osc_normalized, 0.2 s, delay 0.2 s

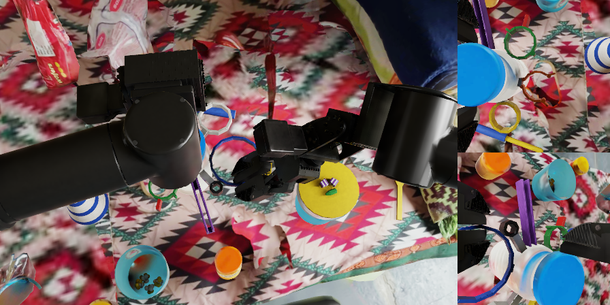R 360 -64 128, 4 65 -76, 100 -5 0, 7. L 436 23 180, 0 0 -100, 99 -14 0, 77. Camera 158 6 865, 34 -8 -94, -23 -97 0

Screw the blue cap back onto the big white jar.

[-0.001, -0.002, 0.000, 0.000, 0.000, 0.000, 1.00, 0.007, -0.001, -0.016, 0.000, 0.000, -0.011, 0.12]
